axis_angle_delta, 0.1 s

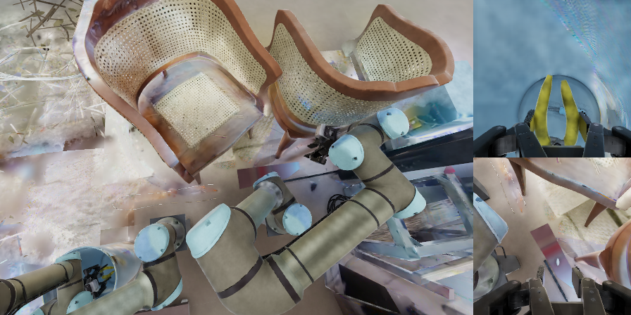R 251 -360 622, 10 21 -97, 89 -46 0, 39. L -153 636 182, 19 -21 -96, -95 -29 -13, 59. Camera 79 7 1313, 25 -10 -96, -14 -99 7

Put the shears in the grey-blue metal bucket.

right position: 0.0 0.0 0.0; gripper: 3.9
left position: -1.0 -0.5 -5.7; rotation: 0.03 -0.71 -0.70 2.4; gripper: 1.9
